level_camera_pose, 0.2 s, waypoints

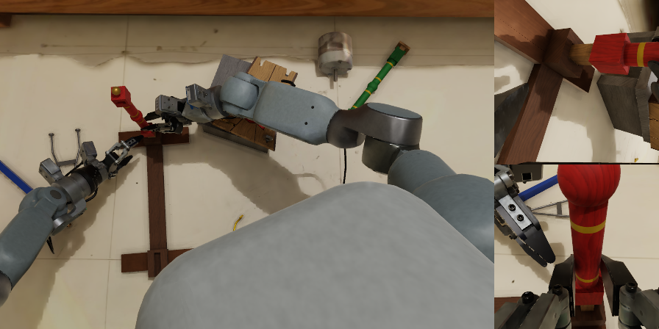R -266 1072 342, -86 51 -7, -8 0 100, 22. L -292 1115 296, 53 56 63, 47 -82 33, 100. Camera 1203, 0 98 22, 100 0 0
R433768335414551493492500600022 L427779324553556563547418533100

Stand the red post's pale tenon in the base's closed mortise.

R434770335414551492491500600000 L427779324553556563547418533101
